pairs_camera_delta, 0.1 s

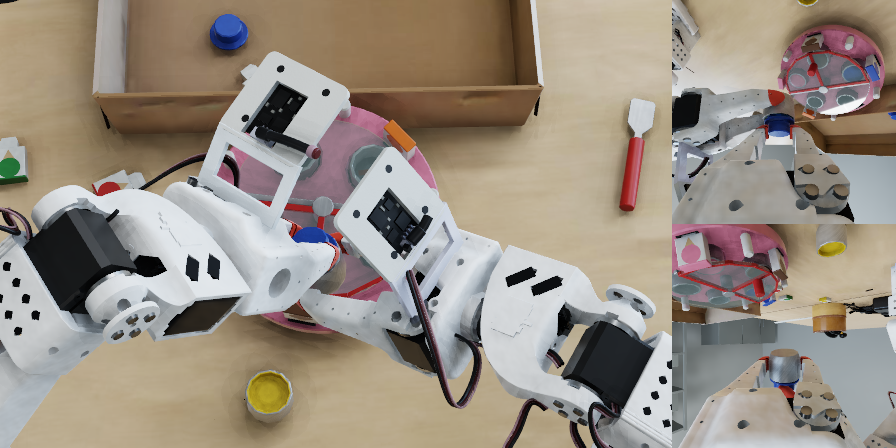R -4 25 616, -78 -27 57, -54 75 -38, 27. L -20 9 598, 54 -1 84, -76 -45 48, 18. Camera 700, 1 -42 -91

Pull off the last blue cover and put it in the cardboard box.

R: position x=+1 y=+4 z=+4 rotation rx=+0.3 ry=+0.1 rz=+0.8 grip=-11 | L: position x=-13 y=-24 z=+14 rotation rx=+0.2 ry=+0.2 rz=-0.9 grip=-14
